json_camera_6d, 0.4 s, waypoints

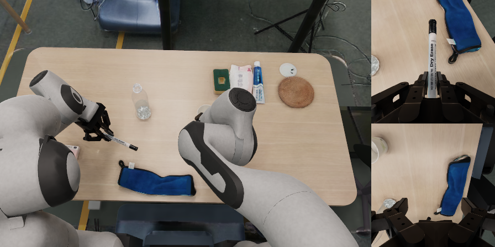R 26 65 967, -32 37 87, -4 92 -40, 85. L -287 44 1105, 42 53 73, -41 83 -37, 14. Camera 1142, 1 -40 -92
{"right": {"position": [0.026, 0.065, 0.967], "rotation": [0.947, 0.157, 0.279, -0.035, 0.917, -0.398], "gripper": 0.085}, "left": {"position": [-0.287, 0.044, 1.105], "rotation": [0.811, 0.140, -0.568, -0.406, 0.834, -0.374], "gripper": 0.014}}

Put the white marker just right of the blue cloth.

{"right": {"position": [-0.036, 0.066, 0.992], "rotation": [0.919, 0.174, 0.353, -0.019, 0.916, -0.401], "gripper": 0.085}, "left": {"position": [-0.238, 0.067, 1.083], "rotation": [0.870, -0.014, -0.493, -0.208, 0.895, -0.394], "gripper": 0.000}}
